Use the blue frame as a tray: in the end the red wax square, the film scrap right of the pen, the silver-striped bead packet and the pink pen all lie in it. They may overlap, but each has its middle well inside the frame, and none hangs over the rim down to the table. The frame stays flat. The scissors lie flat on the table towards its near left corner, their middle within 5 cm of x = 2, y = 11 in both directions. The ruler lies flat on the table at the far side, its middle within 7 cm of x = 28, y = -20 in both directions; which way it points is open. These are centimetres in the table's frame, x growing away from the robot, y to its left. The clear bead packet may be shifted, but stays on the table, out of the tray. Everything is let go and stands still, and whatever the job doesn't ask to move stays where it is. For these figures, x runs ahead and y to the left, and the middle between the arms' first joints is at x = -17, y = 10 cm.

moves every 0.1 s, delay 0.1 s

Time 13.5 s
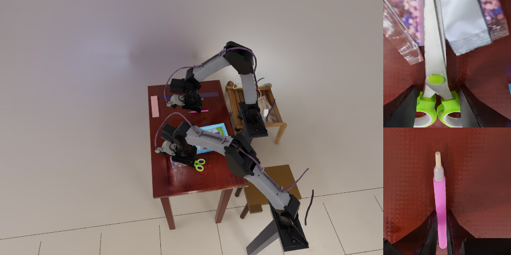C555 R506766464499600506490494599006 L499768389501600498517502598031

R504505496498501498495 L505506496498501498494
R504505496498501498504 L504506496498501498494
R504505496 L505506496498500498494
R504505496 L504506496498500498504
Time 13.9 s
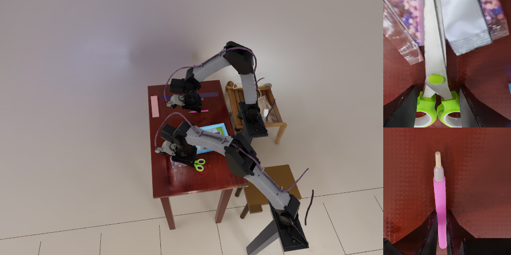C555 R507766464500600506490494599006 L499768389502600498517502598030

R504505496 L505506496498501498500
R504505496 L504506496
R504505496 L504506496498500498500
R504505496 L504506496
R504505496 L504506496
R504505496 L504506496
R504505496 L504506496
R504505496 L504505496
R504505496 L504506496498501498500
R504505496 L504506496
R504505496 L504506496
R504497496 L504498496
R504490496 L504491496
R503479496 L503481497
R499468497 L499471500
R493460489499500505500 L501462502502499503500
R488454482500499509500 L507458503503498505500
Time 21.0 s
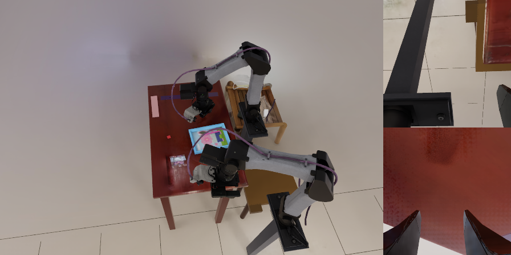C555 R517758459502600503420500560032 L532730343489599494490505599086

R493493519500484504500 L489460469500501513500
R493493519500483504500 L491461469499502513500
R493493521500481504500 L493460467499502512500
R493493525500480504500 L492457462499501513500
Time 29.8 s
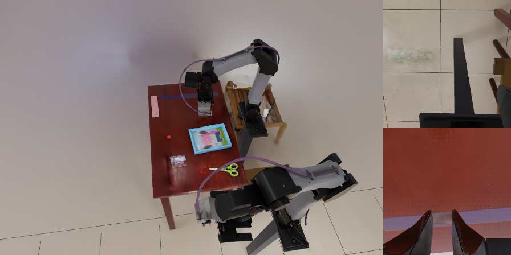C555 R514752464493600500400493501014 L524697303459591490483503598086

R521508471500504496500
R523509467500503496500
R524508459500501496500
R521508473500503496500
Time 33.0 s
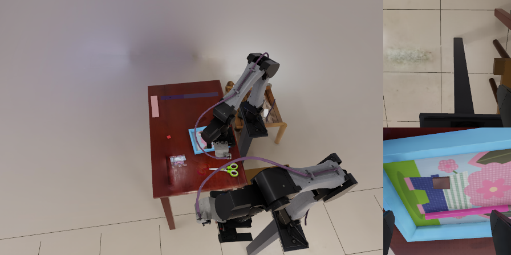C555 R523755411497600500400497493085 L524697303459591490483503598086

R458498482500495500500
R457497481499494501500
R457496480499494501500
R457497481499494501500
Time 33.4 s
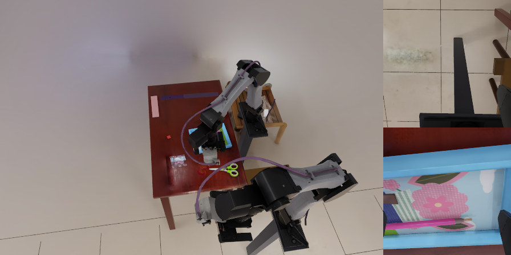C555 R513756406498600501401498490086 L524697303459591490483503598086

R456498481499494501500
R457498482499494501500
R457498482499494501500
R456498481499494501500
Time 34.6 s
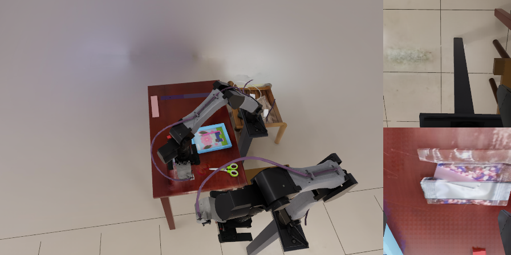C555 R485761391498600500402498481086 L524697303459591490483503598086

R489503499
R491504501
R492506501
R492508501
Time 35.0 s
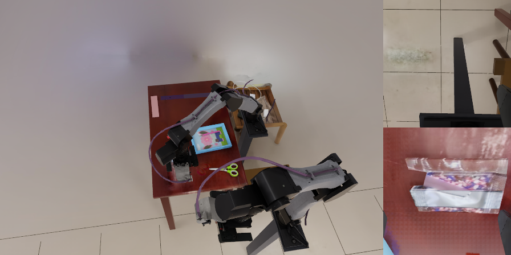C555 R484762391498600501402499481086 L524697303459591490483503598086

R492508501
R493507501
R494505502
R494503502
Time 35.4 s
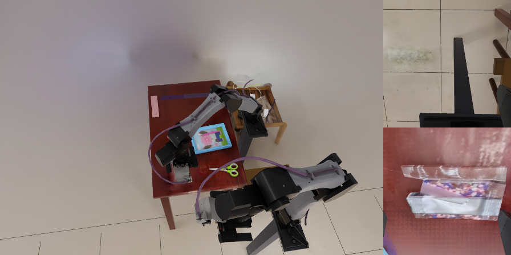C555 R484764391498600500402498481086 L524697303459591490483503598086

R494503503
R494503503
R495502502
R496500500
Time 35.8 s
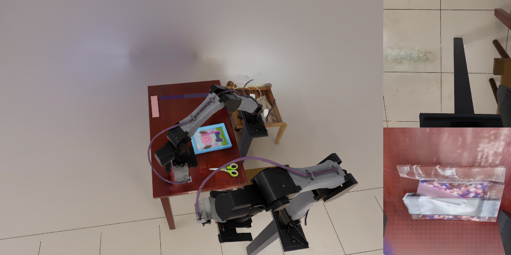C555 R483765392499600501402499480086 L524697303459591490483503598086

R498499499
R498498498
R498498498
R498498499
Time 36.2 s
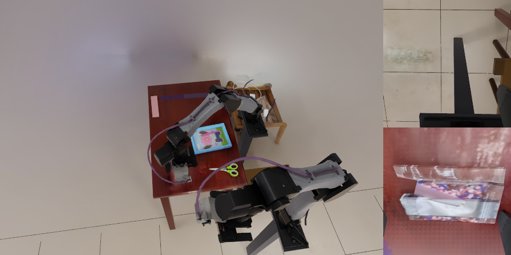C555 R483765391498600501402498480086 L524697303459591490483503598086

R499498499
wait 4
R499501501500502500500
R498501502500504500500
R498504503500504500500
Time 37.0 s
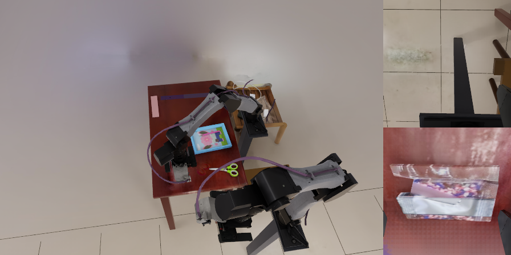C555 R482764391498600500402498480086 L524697303459591490483503598086

R499507503500504500500
R501510502500504500500
R503512503501503499500
R506512504502503498500
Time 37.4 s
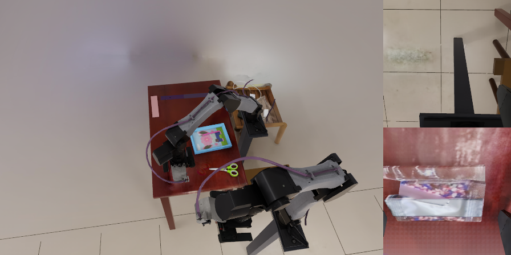C555 R480765390495600498402495481086 L524697303459591490483503598086

R508511506502503497500
R508510506502503497495
R508509506502502497495
R508508506502502497494
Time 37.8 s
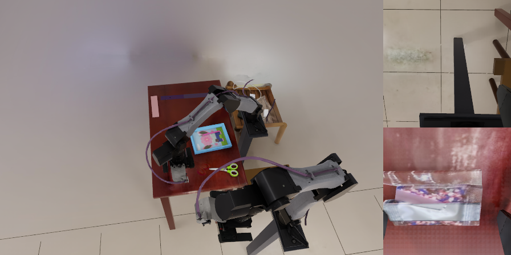C555 R480765390495600498402495482081 L524697303459591490483503598086

R508508506502502497494
R507508506502502497494
R506507505502501497494
R506507504502501498494
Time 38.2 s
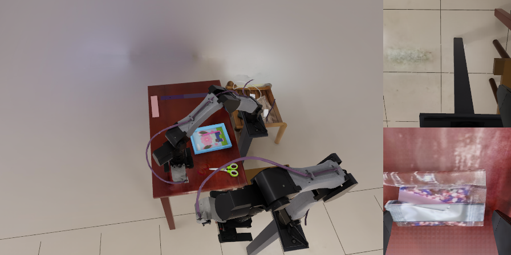C555 R481766391496600499401496484074 L524697303459591490483503598086

R505507504502500498494
R504507504502500498494
R503507504502500498494
R503507504502500499495
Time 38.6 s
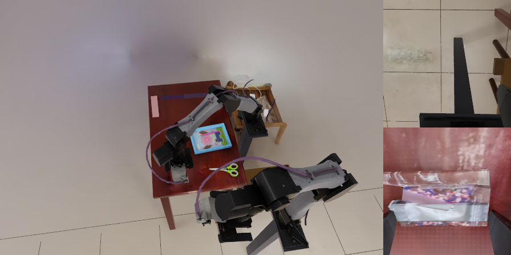C555 R481766391496600499401496484068 L524697303459591490483503598086

R503507503502499499494
R504507504501499498494
R504507503501500498494
R504507503501500498494
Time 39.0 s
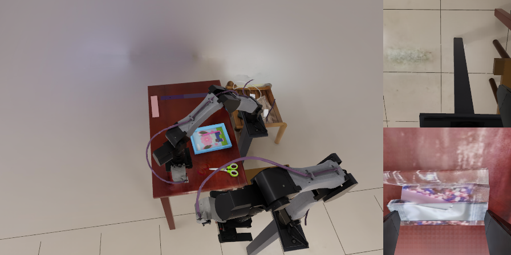C555 R481766391496600499401496484063 L524697303459591490483503598086

R504507503501499498494
R504507503501500498494
R504507503501500498494
R504507503501500498494
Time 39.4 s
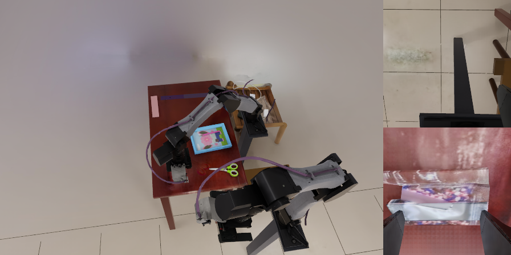C555 R481766391496600499401496484056 L524697303459591490483503598086

R504507503501499498494
R504507503501499498494
R504507503501500498494
R504507503501500498494
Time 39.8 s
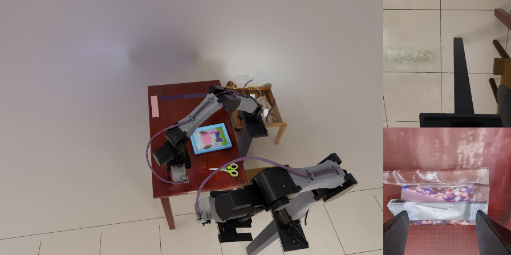C555 R481766391496600499401496484049 L524697303459591490483503598086

R504507503501499498494
R504507503501499498494
R504507503501500498494
R504507503501500498494
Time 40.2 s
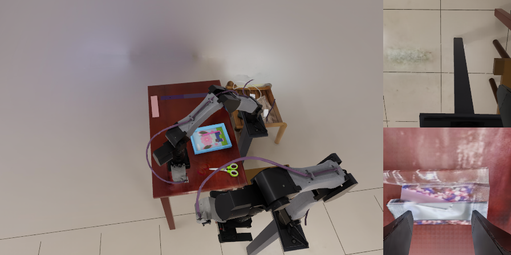C555 R481766391496600499401496484043 L524697303459591490483503598086

R504507503501499498494
R504507502501499498494
R504507502501499498494
R504507502501500498494
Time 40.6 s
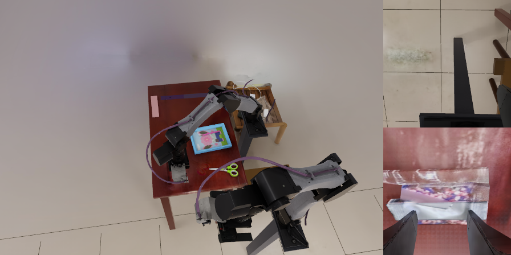C555 R481766391496600500401496484035 L524697303459591490483503598086

R504507502501500498494
R504507502501500498494
R504507502501499498494
R504507502501499498494
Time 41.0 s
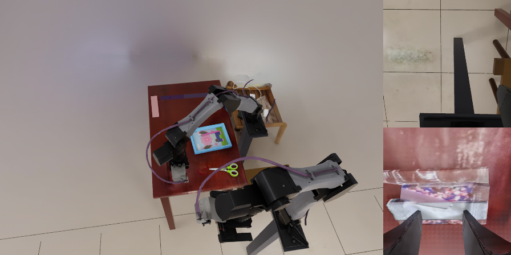C555 R481766391496600500401496484029 L524697303459591490483503598086

R504507502501500498494
R504507502501500498494
R504507502501500498494
R504507502501499498494
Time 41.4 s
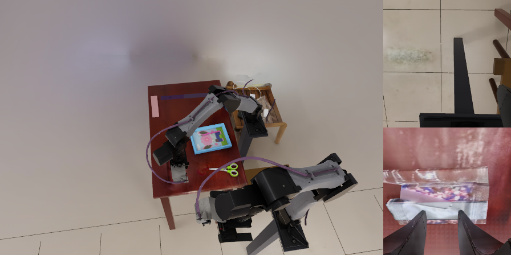C555 R481766391495600500401495484022 L524697303459591490483503598086

R505507502501499498494
R505507502501500498494
R505507502501500497494
R505499502501499497494
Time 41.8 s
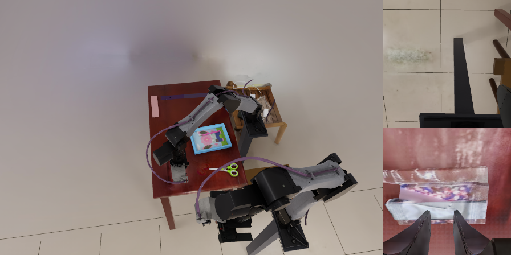C555 R481766391495600500401495484014 L524697303459591490483503598086

R505491502500499497494
R503483500500499498495
R502475499500500499495
R495476494497499502495
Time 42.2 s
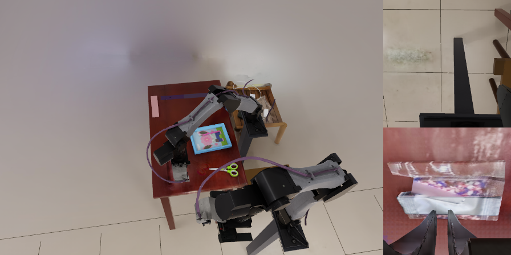C555 R483764393500600503401500484005 L524697303459591490483503598086

R493481492496499503495
R495485494497499502500
R495485494497499502500
R494485494497499503500
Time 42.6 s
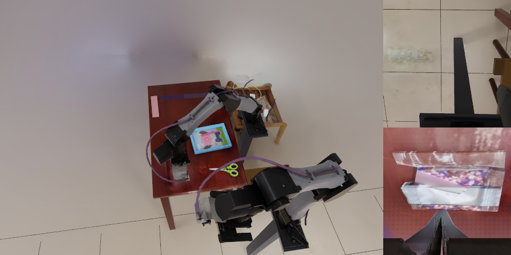C555 R483763393499600503401500484000 L524697303459591490483503598086

R494486494497499503507
R496488495497499502500
R497490496
R498492497
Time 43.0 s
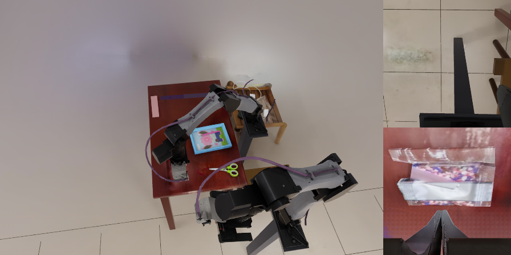C555 R482761392498600501401498484000 L524697303459591490483503598086

R498494498
R499495500
R500496500
R500496500
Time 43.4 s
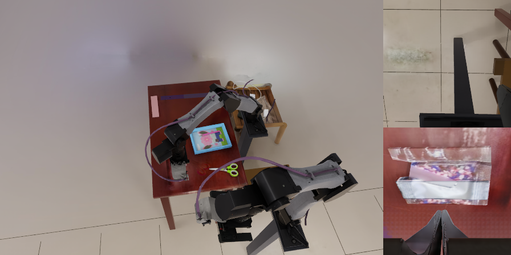C555 R481760392498600500401498483000 L524697303459591490483503598086

R500496500
R500496500
R499496500
R500497500
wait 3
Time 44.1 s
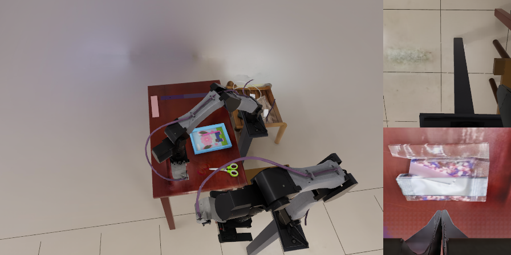C555 R481759391497600500401497483000 L524697303459591490483503598086

hold
hold
R500505500500500500540
R500508500500500500540
R501512501501500500540
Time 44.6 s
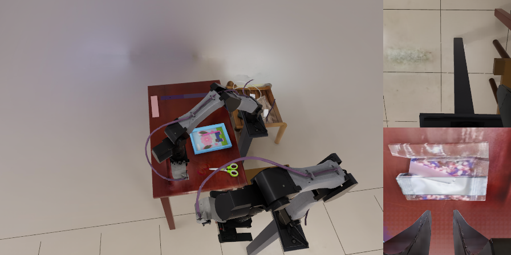C555 R481759391497600500401497483039 L524697303459591490483503598086

R502515501501500499540
R503517501501500499540
R502517501501499499521
R504516502502499498505
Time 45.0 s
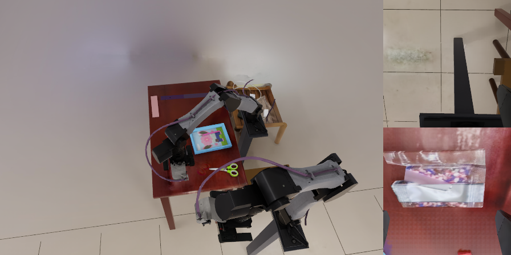C555 R481762391496600499401496483086 L524697303459591490483503598086

R504516502
R503518502
R504520502
R504521502502500498500
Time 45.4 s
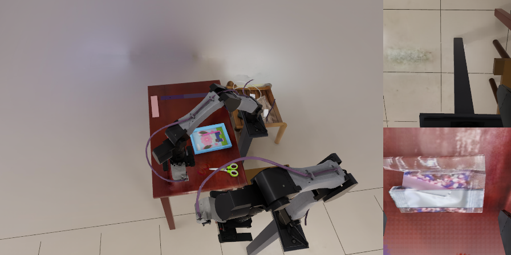C555 R481763391496600498402495483086 L524697303459591490483503598086

R505520503502500497500
R505518503503500497500
R505516503503500497500
R505516503502500497500
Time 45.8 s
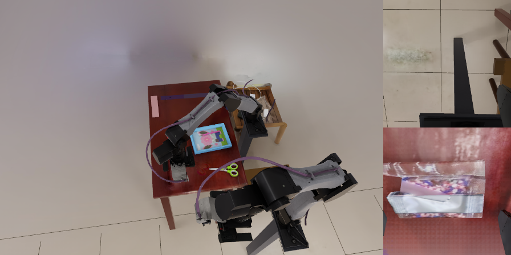C555 R480764391495600498402495483086 L524697303459591490483503598086

R505516503502500497500
R505516503503500497500
R504514502502500498500
R503513502
R504512502502500498500
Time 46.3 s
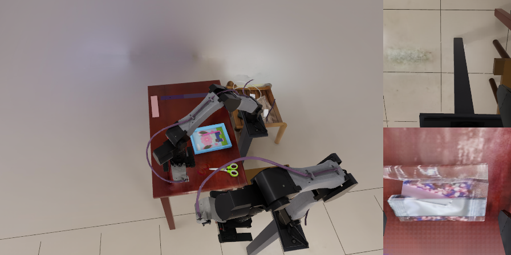C555 R481765391496600499402496483086 L524697303459591490483503598086

R503508501
R501505500
R501504500
R501504500
R501504500
R501505500
R501505500
R501504500
R501504500
R501504501
R501504501
R501503501501500499495
R501502501501500499495
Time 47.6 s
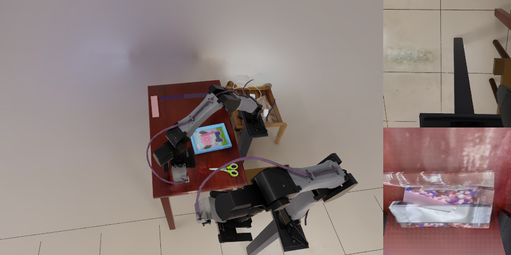C555 R481766391496600499402496483085 L524697303459591490483503598086

R501502501501500499492
R500502500500500499492
R501502500500500499492
R501502499500500499492
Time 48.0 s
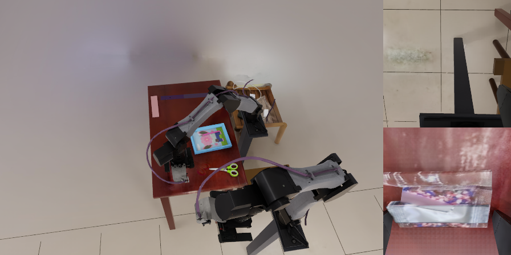C555 R481766392496600500402496483074 L524697303459591490483503598086

R501502499500500499492
R501502499500500499492
R501502500500500499495
R501502500500500499495
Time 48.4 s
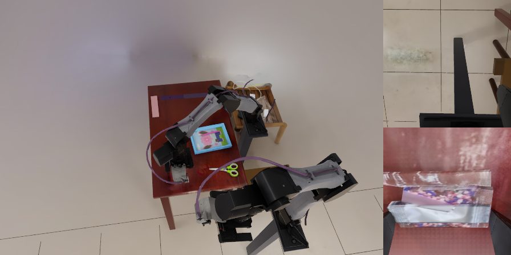C555 R481766392496600500402496483072 L524697303459591490483503598086

R501502500500500499506
R501502499
R501502499
R501502500
R501502500
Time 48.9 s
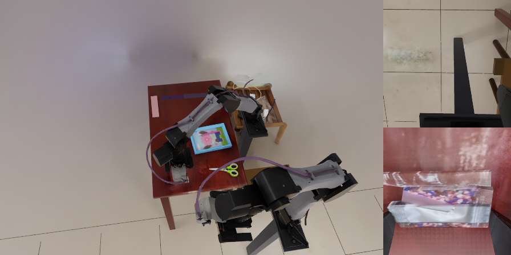C555 R481766392496600500402496483072 L524697303459591490483503598086

R501502500
R501502500
R501502500
R501502500
R501502499
R501502499
R501502499
R501502500
R501494500
R501486500
R501475500
R499465498
R505460502496499503500
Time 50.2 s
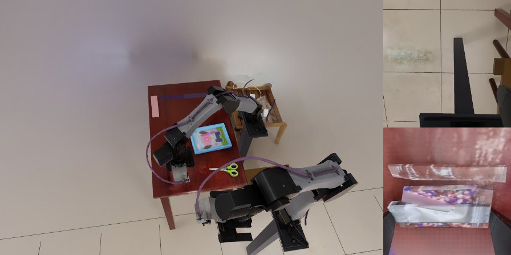C555 R483764393502600504402503483072 L524697303459591490483503598086

R513458507495499505500
R516461509495499505500
R518460510494498508500
R522466512493497508500
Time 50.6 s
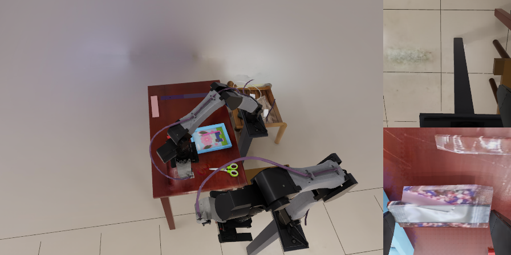C555 R491761399503600505402504483072 L524697303459591490483503598086

R531471519495497506500
R521474511495497506500
R521475510495496507500
R524478512494496507500
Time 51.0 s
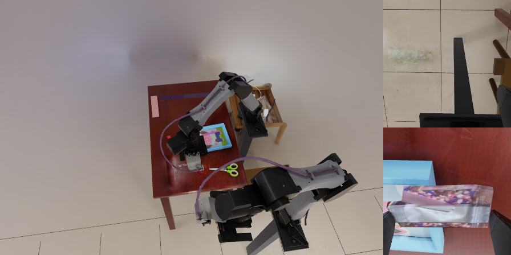C555 R500760405503600505402504482072 L524697303459591490483503598086

R532478518495495506500
R520477510495496507500
R520481510495496506500
R523487512495496506500
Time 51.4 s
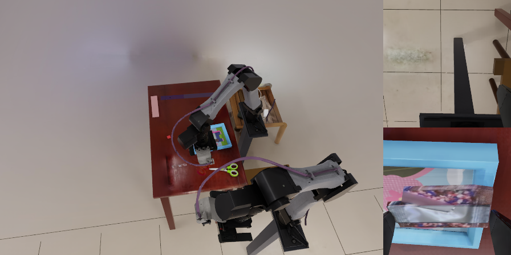C555 R509759410502600504402503480072 L524697303459591490483503598086

R529489517495496506500
R519498509495496506500
R509507503495497506500
R502511499496497505500
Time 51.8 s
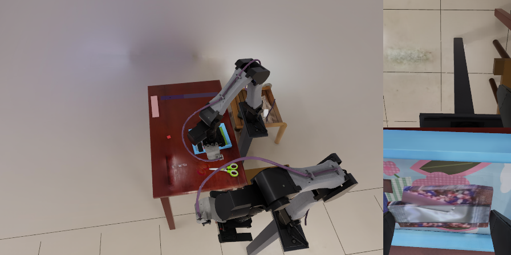C555 R517763415501600503403501478072 L524697303459591490483503598086

R501508499497498504500
R499501497497498504500
R499498498497498503500
R500497498497498503514
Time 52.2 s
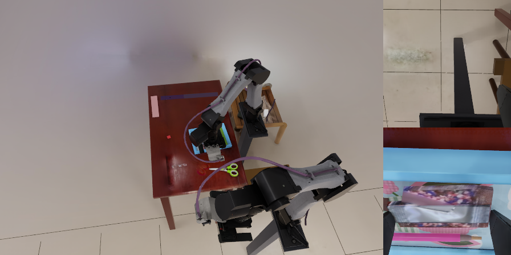C555 R517765416500600502403500477072 L524697303459591490483503598086

R500497498497498502512
R500497498497498502508
R500497498497498502500
R500489498497498502500
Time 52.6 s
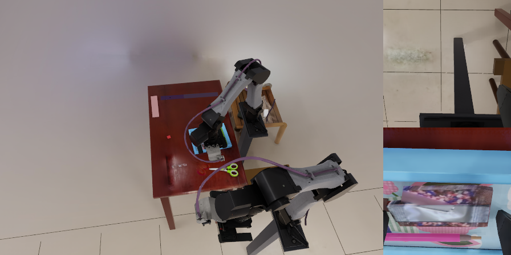C555 R517765416499600502403499477083 L524697303459591490483503598086

R500481498498498501500
R490469499497498502495
R478458498496498503495
R458462494494497506492
